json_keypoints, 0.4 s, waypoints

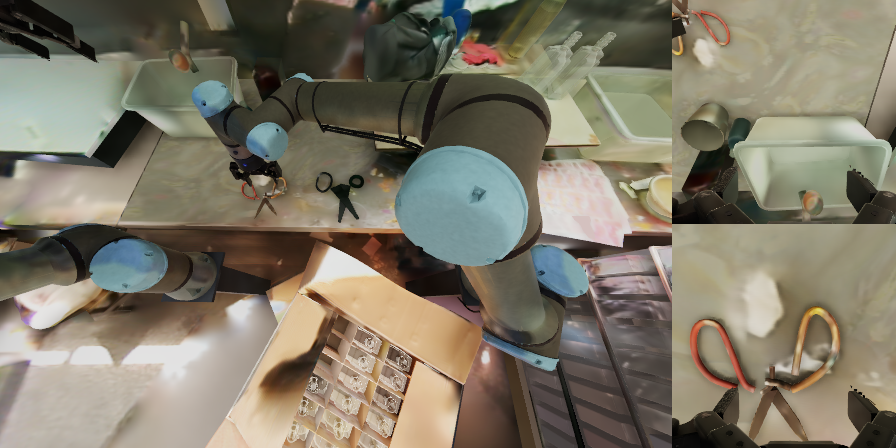R 315 265 84, 3 2 -100, 9 -100 -2, 88. L 375 533 435, 50 0 -87, 1 100 1, 88. Camera -71 1 648, 38 1 -92, 1 -100 -1
{"right": {"points": [311.9, 262.8, 204.4, 310.4, 318.8, 85.4, 319.6, 211.6, 83.5]}, "left": {"points": [314.5, 533.4, 538.4, 375.4, 587.1, 435.0, 373.8, 479.5, 434.1]}}

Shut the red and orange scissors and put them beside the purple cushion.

{"right": {"points": [278.9, 285.1, 182.5, 273.5, 338.5, 62.4, 292.9, 232.7, 62.7]}}
